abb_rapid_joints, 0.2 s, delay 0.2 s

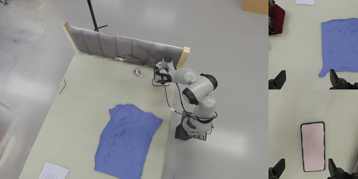R joints 4 14 -49 -139 19 147 -72, 340 -655 100, 0 0 -100, 20 -98 0, 89. L joints 7 -64 4 -163 -1 126 11, 346 351 385, 46 0 -89, -3 -100 -2, 89. Camera 417 149 1626, 9 -38 -92, -97 -24 0
T_ROB_R: MoveAbsJ [4.3,13.9,-48.9,-138.7,18.6,146.7,-71.5], vmax, fine, tool0;
T_ROB_R: g_MoveTo 88.8;
T_ROB_L: MoveAbsJ [7.0,-63.5,3.7,-163.1,-0.8,126.5,10.7], vmax, fine, tool0;
T_ROB_L: g_MoveTo 89.2;

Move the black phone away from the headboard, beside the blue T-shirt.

T_ROB_R: MoveAbsJ [1.5,16.6,-46.7,-136.2,21.7,145.5,-74.8], vmax, fine, tool0;
